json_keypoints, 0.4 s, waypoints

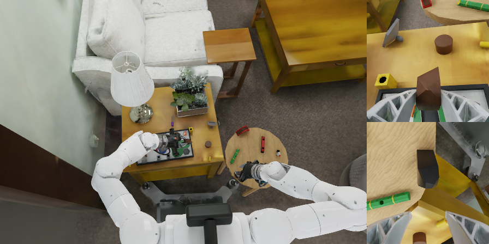R 301 -253 98, 31 37 -88, -65 75 9, 44. L 485 25 83, 18 -73 -65, -98 -10 -17, 24. Camera 17 59 1433, 40 -2 -92, -7 -100 -1
{"right": {"points": [264.2, -297.7, 203.2, 322.0, -277.1, 95.2, 280.3, -228.7, 101.2]}, "left": {"points": [462.6, 113.6, 161.4, 463.3, 23.3, 79.4, 506.0, 27.6, 86.7]}}

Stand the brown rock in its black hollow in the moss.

{"right": {"points": [217.3, -313.0, 176.3, 283.1, -304.8, 71.3, 244.0, -254.1, 70.2]}, "left": {"points": [470.6, 121.5, 141.2, 476.5, 35.1, 56.5, 508.3, 43.6, 56.4]}}
